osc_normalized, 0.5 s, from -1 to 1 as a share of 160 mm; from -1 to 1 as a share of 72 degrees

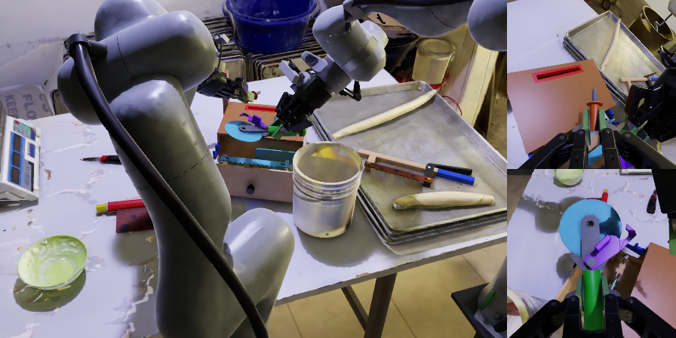R 539 51 190, -5 76 -65, 100 8 1, 25. L 639 94 238, 16 -78 -60, -70 -52 49, 14. Camera -482 407 966, 74 -22 -64, -29 -96 -1

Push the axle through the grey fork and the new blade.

[0.007, -0.005, -0.001, 0.002, 0.003, 0.002, 0.99, -0.210, 0.006, 0.260, 0.013, 0.419, 0.374, 1.00]
